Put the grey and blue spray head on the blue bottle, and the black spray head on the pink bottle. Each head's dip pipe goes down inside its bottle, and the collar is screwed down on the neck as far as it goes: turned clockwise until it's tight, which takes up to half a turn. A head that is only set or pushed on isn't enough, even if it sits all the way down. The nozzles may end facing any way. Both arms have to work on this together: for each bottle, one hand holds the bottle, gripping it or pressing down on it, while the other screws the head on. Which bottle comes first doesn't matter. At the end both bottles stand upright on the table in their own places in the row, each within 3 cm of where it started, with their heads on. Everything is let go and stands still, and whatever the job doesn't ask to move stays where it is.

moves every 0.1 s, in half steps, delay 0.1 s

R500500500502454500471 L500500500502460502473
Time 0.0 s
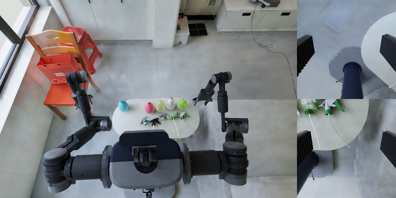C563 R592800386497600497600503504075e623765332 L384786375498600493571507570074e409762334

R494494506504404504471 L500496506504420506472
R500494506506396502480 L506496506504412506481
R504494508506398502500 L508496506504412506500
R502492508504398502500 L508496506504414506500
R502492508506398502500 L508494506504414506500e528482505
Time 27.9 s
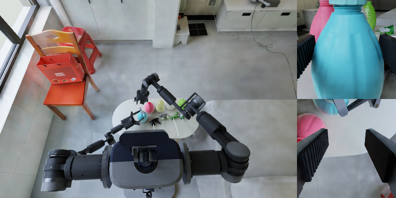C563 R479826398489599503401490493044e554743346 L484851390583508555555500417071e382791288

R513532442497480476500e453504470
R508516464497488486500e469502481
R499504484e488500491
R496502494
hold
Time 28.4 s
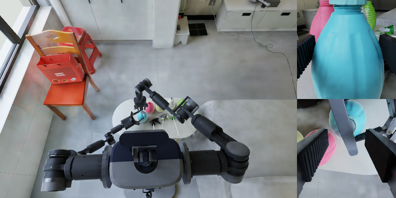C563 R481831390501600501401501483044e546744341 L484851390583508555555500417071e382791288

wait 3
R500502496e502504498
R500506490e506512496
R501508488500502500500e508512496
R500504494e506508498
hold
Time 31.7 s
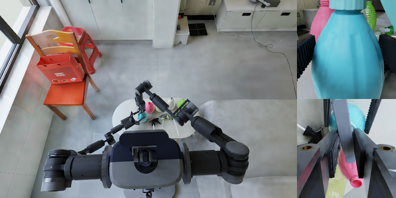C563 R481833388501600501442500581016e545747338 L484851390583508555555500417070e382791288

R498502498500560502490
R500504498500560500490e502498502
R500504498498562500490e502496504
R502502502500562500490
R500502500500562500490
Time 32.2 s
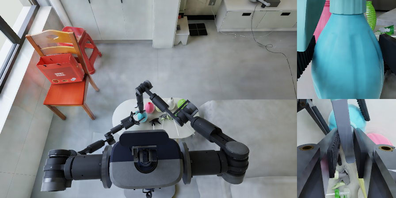C563 R481833388500600501500499600016e545748338 L484851390583508555555500417070e382791288

R500504498500562500490
R502502500500560500490
R500502498500560500490
R500502498500562500490
R502502500500562500490
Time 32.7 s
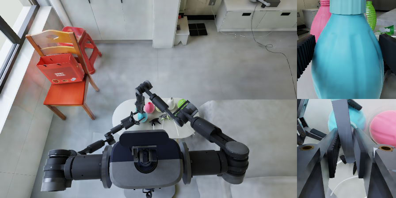C563 R481833388500600501563499578016e544748337 L484851390583508555555500417070e382791288

R500504500500562500490
R500504498500562500490
R500500500500500500490
R500500500500500500482
R504498502500522500483
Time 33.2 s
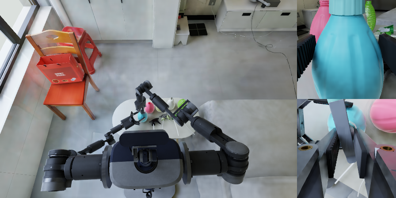C563 R481834388501600501579499562017e545748338 L484851390583508555555500417070e382791288

R500500498500510500483
R500502500500506500483
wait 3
R502498498500504500530
R502498498500504500530
R500492500500502500525
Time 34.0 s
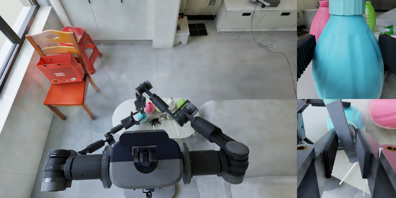C563 R481833388501600501582499557042e545747338 L484851390583508555555501417070e382791288

R500482500500500500507
R500448500
R498418500e511472527
R498402506e511462532
R505394512
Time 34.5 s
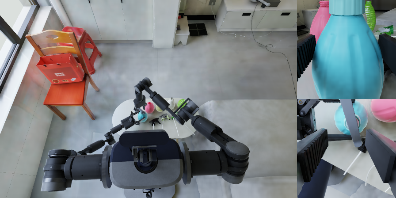C563 R481819386501600499582500557045e546745340 L484851390583508555555501417070e382791288

R500438508
R498484506
hold
hold
L500494500
L500490500
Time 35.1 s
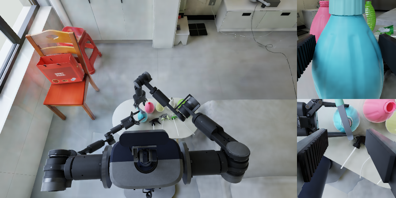C563 R481810388501600501582499557045e547741343 L484851390583509555555500417070e381791288

L490482504
L482474509
L473468515
L469464519
L479480511
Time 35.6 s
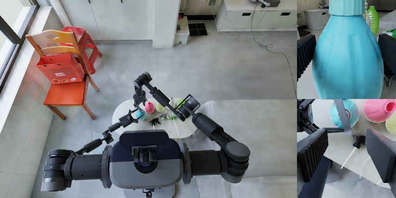C563 R481810388501600501582499557045e547741343 L478844393583509556556500417069e376790287

L494496502
hold
hold
L481498523502492498490e504502494
L429502573504470498490e519508483
L367512612502446498490e535514468
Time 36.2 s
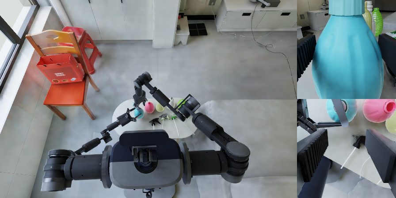C563 R481810388501600501582499557045e547741343 L471843401577507563563503423069e376790285

L329528609498436498490e546516460
L333544575494442498490e546514464
L386538535494462498490e533508477
L458518510498484500490e514504491
L494504502
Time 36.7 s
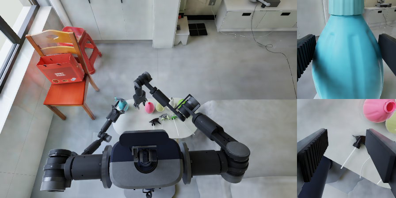C563 R481810388501600501582499557045e547741343 L437851418545509589589501455070e383793279

hold
hold
hold
L500500500500500500514
L500498500500500500507
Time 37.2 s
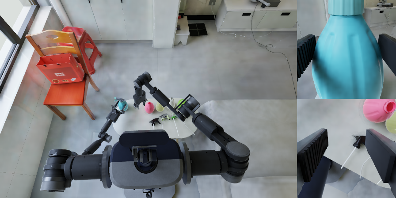C563 R481810388501600501582499557045e547741343 L437851418545509589589501455070e383793278

L495496488500500500506
L489494477
L489498481
L491490484
L491478480
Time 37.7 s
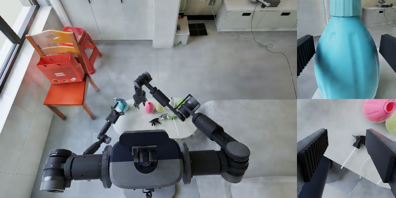C563 R481810388501600501582499557045e547741343 L436849414545509589589501455073e381793273

L485468471
L482462463
L478454455
L476448451
L483470469
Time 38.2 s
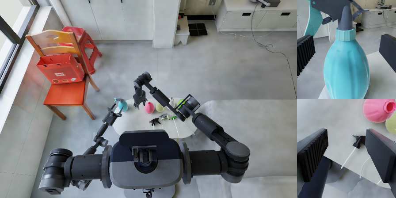C563 R481810388501600501582499557045e547741343 L431837404545509589589501455073e376793261

L494494490
hold
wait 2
R510530498496510500500e506512496
R540608490490530500500e527550485
R581694468482550497500e553592468
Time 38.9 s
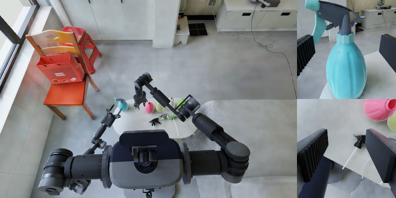C563 R486825387500600497590501543045e551749340 L431837403545509589589501455073e374792257

R613738437476558493500e566610453
R616722419478552491500e562600447
R583650434484534491500e544566458
R540564466492512496500e517526483
R506512490
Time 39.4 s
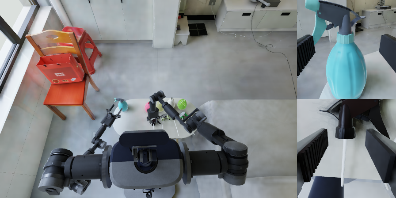C563 R506864373503599483599499512045e561765332 L431837403545509589589501455073e374792257

hold
hold
hold
R500518500e492498500
R498550496e478492497
R498552490498502498500e474490497
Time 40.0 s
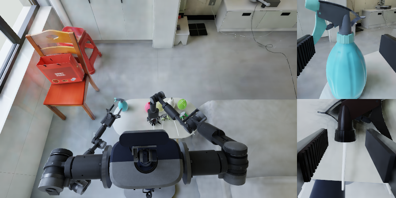C563 R506869374502599484599500512045e561765332 L431837403545509589589501455073e374792257

R498524490e484492499
R496504496
hold
hold
hold
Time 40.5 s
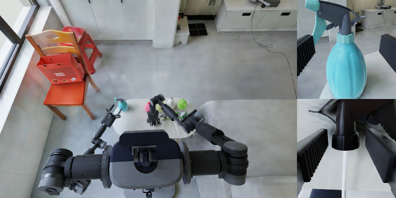C563 R506873372503598483599499511045e558764331 L431837403545509589589501455073e374792257

R500500500500498500468
R500500500500498500468
R500500500500500500479
R500500500500500500484
R500500500500500500484
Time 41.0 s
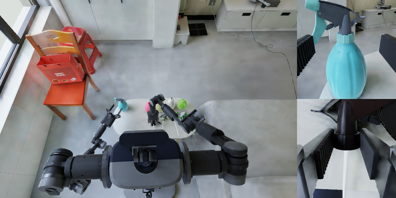C563 R506872372503598483599499512030e559765331 L431837403545509589589501455073e374792257

R500500500500500500484
R500482500
R500462500
R500452504514498505490
R500448508528496509490
R506452508532494509490
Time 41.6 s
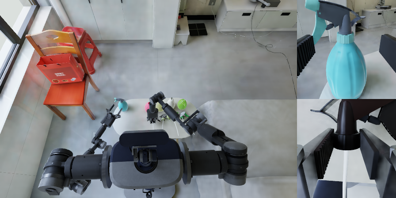C563 R504861375499600494599502513030e566769329 L431837403545509589589501455073e374792257

R505450512532494509490
R501448522534494511490e571526485
R501446528534494511490e564516491
R503444534534492509490
R498444536534492509490
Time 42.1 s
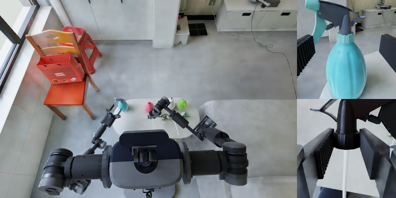C563 R503845381488596524598507520030e583778322 L431837403545509589589501455073e374792257

R498444536534494509490
R501444534534494509490
R501446532534494509490
R499448530534494509490
R499450528532494509490
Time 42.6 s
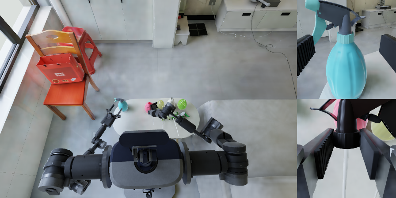C563 R502830392477581553596508528030e595780319 L431837403545509589589501455073e374792257

R501452528532494509490e554496498
R501454528534494511490e556494498
R501456528534492509490
R501460524532494507490
R501462522532494509490
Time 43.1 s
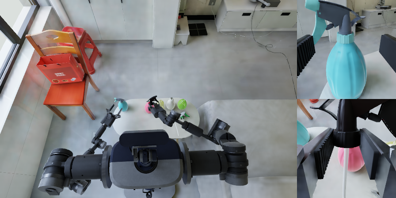C563 R501816401467558575593508536030e607781316 L431837403545509589589501455073e374792257

R499466518532494509490e539502480
R503470518532494509490e535502480
R499472516532492509490
R503480514532494509490
R502484510532494509490
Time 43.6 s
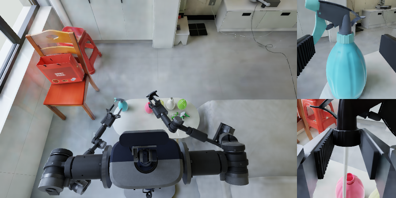C563 R499804406455523586589504545030e613784305 L431837403545509589589501455073e374792257

R502490508530496509490
R504494506530496509490
R502502502530494509490e469528427
R502510498516498505490e480514461
R500512496
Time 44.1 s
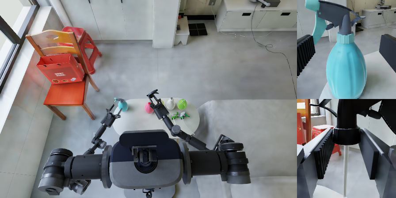C563 R500803407451500587587500549030e611789292 L431837403545509589589501455073e374792257

R498502498
hold
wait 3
L563510479496506502500e522506491
L701518429488520503500e573514471
L793496393486530501500e614516459
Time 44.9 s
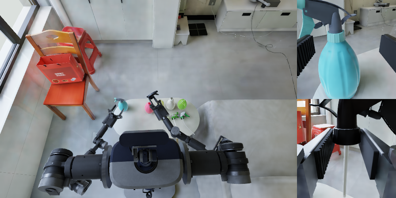C563 R500804407451501587587500549030e610789291 L448840397550515585586502449073e378793255

L738472410492524498500e598510464
L602476462496508496500e547502484
L520492493
hold
hold
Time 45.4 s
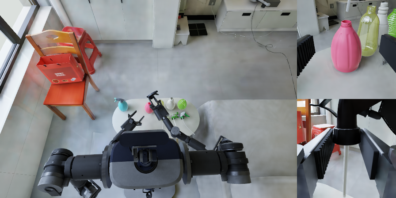C563 R500804407451501587587500549030e610789291 L479837386559518579580498440073e392795250

hold
R502508502e498500500
R504528504e494502500
R502534504e492502498
R500518502e494502500
hold
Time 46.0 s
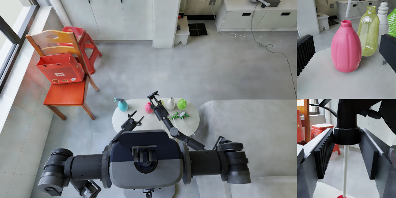C563 R501808408451500587587500549030e609790291 L479837386559518579580498440073e392795250

hold
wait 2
R498514502e496500504
R496544506496502500490e487498519
R490570510e478494535
R485572511e472492543
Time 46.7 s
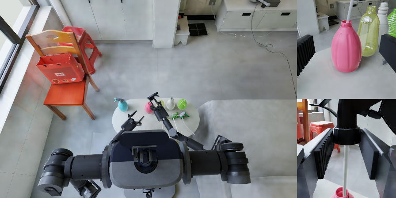C563 R500817409453502588588502547030e607789293 L479837386559518579580498440073e392795250

R486556509504498498490e472492541
R488530505504498498490e481494527
R492512502e491498512
hold
hold
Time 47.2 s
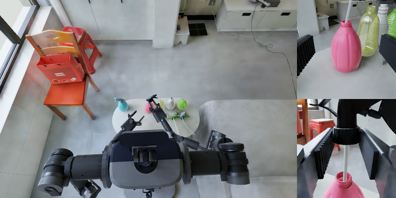C563 R498825410452501588588500548030e602788300 L479837386559518579580498440073e392795250

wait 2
R500508502e496498504
R496530506e479498511
R492552508e461498514
R488556505e453498516
R486546503e455496514
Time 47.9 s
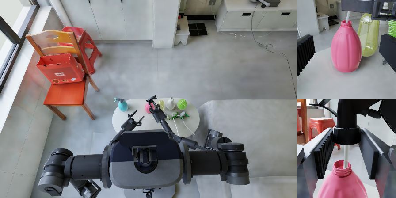C563 R498834412452501588588501548030e598788302 L479837386559518579580498440073e392795250

R488528501e470498511
R492510500e486498505
hold
hold
hold
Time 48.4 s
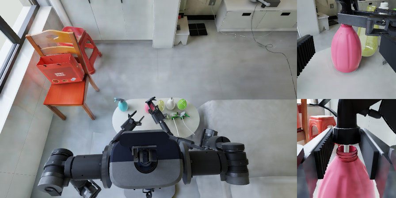C563 R496837412452501588588500548030e592787304 L479837386559518579580498440073e392795250

hold
R500508502e492498504
R498522504e478496507
R496524502e474496509
R496512500e486498503
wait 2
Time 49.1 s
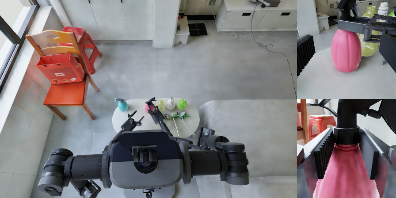C563 R496841412452500588588500548030e589787305 L479837386559518579580498440073e392795250

hold
hold
R500498500500500500514
R500498500500500500514
R506502490488500493512
R511504478477500487500
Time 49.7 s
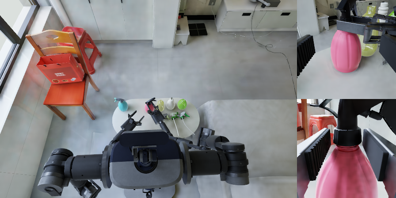C563 R494840412451505587587499549041e591788303 L479837386559518579580498440073e392795250

R521496483480502493500
R521496481485500487500
R519500477487498477500
R521496483489500485500
R515488487491496480500
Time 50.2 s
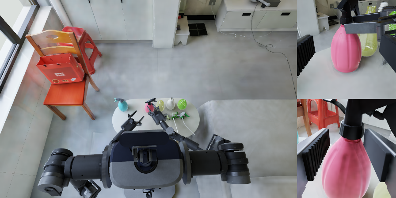C563 R498842405453526584586493550041e604788297 L479837386559518579580498440073e392795250

R509478488491492470500
R506468494491490468500
R506466496493488466500
R502466496491484468500
R502468498491484468500
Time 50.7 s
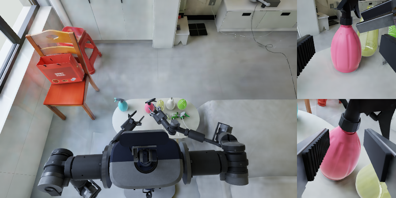C563 R501838401458550576575473560041e613778316 L479837386559518579580498440073e392795250

R502466504493484468500
R498466504491484470500
R496466506491482472500
R494468508491480472500
R493470514489480472500
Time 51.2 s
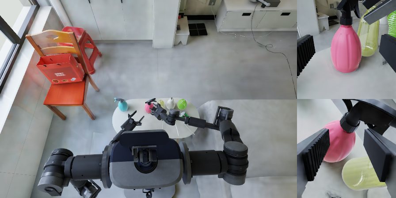C563 R502833400465569563554460574041e612762337 L479837386559518579580498440073e392795250

R487468515489480472500e463424572
R485468517489480472500
R483470517489478473500
R485472517489476475500
R487474515487476477500
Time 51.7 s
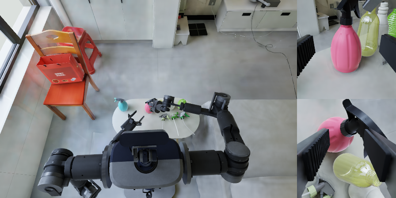C563 R500828403474585546525460588041e602746352 L479837386559518579580498440073e392795250

R487474513485478477500
R487474513485476477500
R483474511485476479500
R485478511483476481500
R486480509483474483500
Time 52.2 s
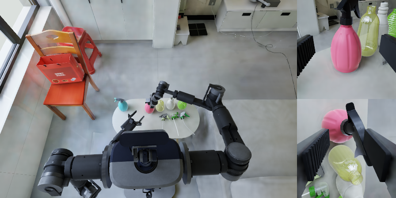C563 R499824404486596526494473596041e587734358 L479837386559518579580498440073e392795250

R486480509483476483500
R486480507481474483500
R484480505481474485500
R486484503481474487500
R486486501479474487500
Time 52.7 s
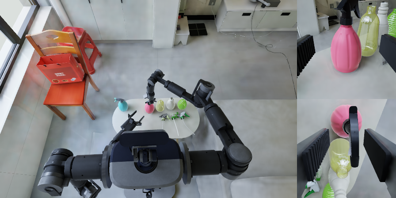C563 R498820407498600505466494594041e569725358 L479837386559518579580498440073e392795250

R488490499486488493500
R484492495
R496498500
hold
hold
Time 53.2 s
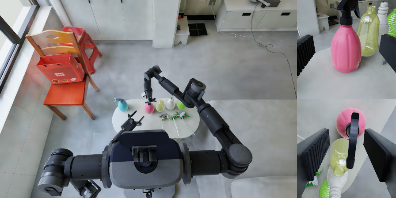C563 R496819407500600499461501592041e556720356 L479837386559518579580498440073e393795252

hold
L506504506e502502510
L517514523502500500500e513504531
L532524543504500498500e528506557
L543530560504500496500e541506580
L551530570504502496500e550502594
L553524574506502496500e554494600
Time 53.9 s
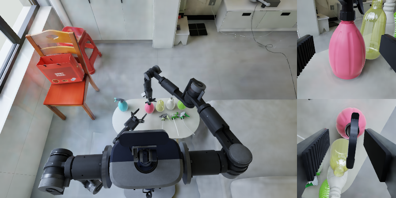C563 R496819407500600499461501592041e556720356 L488844396560514579580498440073e400795265

L551516572506500496500e552488600
L545508562504500496500e546484588
L534502548e535484568
L521498531e522488543
L509496514e509494518
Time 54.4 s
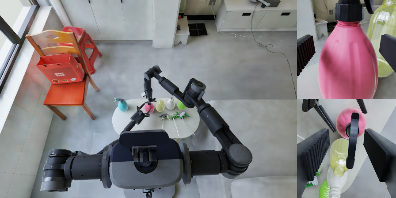C563 R496819407500600499461501592041e556720356 L497847410560510579580498440073e409793283

L504498502
hold
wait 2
L506508506e509494516
L513520513502500500500e520486543
L513520517e522484547
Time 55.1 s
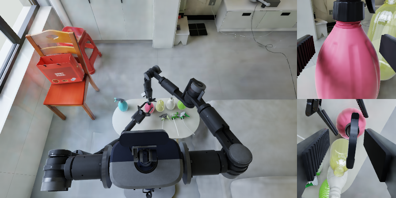C563 R496819407500600499461501592041e556720356 L498849412560510580580499440073e411792287

L510508510e513490525
L504500504
hold
hold
hold
L500500500500500500474
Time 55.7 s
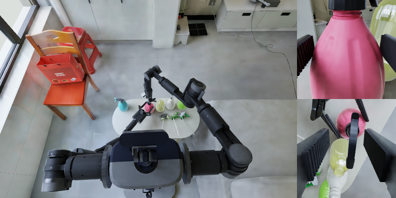C563 R496819407500600499461501592041e556720356 L499850413560510579580499440073e414790291

L500500500500500500474
L500500500500500500479
L500500500500500500480
L500500500500500500480
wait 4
L496500492e496504492
L493500478e489510472
L493502476e489510470
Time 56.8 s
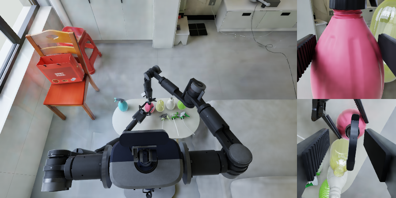C563 R496819407500600499461501592041e556720356 L499849411560509580580499440069e413791290

L495504486e495506484
L498502496
hold
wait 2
R500524504502506500500e494512494
R502574506502518500500e477534481
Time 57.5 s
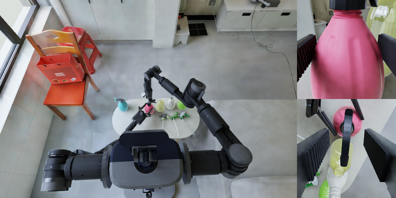C563 R496819408500600501462499593041e556721355 L499850410560509579580499440069e412792287

R504586496498520500500e471538477
R501546486496510500500e485520487
R496512490
hold
hold
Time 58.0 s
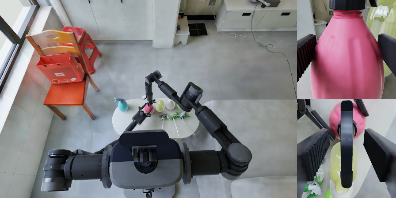C563 R497832407501600500471501596041e552726352 L499850410560509579580499440069e412792287

hold
R498500500500500500460
R496500500500500500460
R496500500500500500470
R496500500500500500484
R498500500500500500484
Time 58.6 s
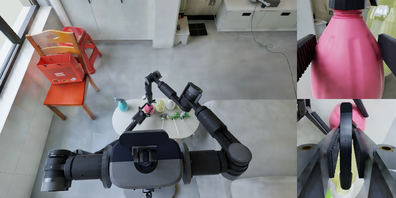C563 R497832407501600500471501596016e551726352 L499850410560510580580499440069e412792287

R498500500500500500484
hold
hold
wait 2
R500500500500508500490
R500500500500518500490
